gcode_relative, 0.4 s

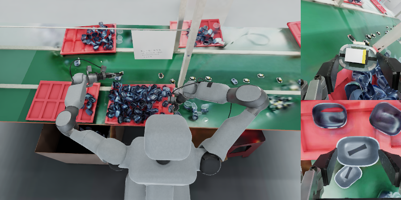R 414 -87 82, 3 25 -97, 99 -13 -1, 62. L 644 308 181, 43 -83 -36, -53 -55 64, 53. Camera -140 47 1247, 47 2 -88, 4 -100 0

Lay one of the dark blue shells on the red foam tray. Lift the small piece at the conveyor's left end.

T1 G91 G1 X0.5 Y-0.4 Z0.2 A0.0 B0.0 C0.0 S46.8
T2 G91 G1 X-27.9 Y-45.7 Z26.2 A-9.8 B3.1 C-2.4 S39.2
